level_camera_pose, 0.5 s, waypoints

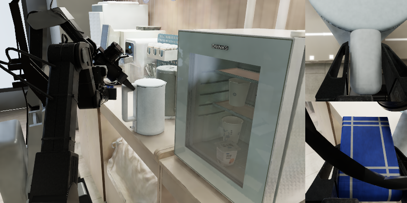R -183 284 912, 2 21 98, 100 0 -2, 52. L -88 281 980, 64 70 32, 44 0 -90, 32. Camera 494, 0 33 94, 100 -1 0
R454571478502521598600500498052 L478570495564570532544500410032

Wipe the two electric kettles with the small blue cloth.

R464581480503522598600499497011 L476574494560574530543502410000
